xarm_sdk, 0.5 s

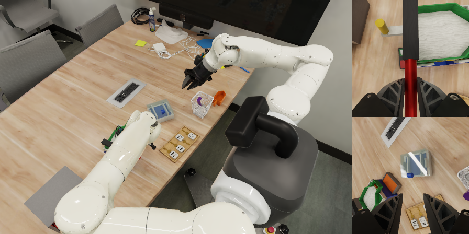R 394 -321 256, 49 27 -83, -50 -69 -53, 27. L 426 48 153, 34 5 -94, 16 -99 1, 16. Camera 31 322 956, 34 -52 -78, -83 -56 1
right.set_servo_cartesian([393.9, -321.3, 255.6, -147.6, -11.5, -43.4])
right.set_gripper_position(252)
left.set_servo_cartesian([425.7, 47.9, 152.6, 179.4, -20.1, 9.3])
left.set_gripper_position(149)

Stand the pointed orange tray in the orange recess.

right.set_servo_cartesian([373.2, -359.4, 256.3, -151.8, -11.5, -48.5])
right.set_gripper_position(247)
left.set_servo_cartesian([424.3, 53.2, 155.4, 180.3, -20.0, 9.1])
left.set_gripper_position(0)
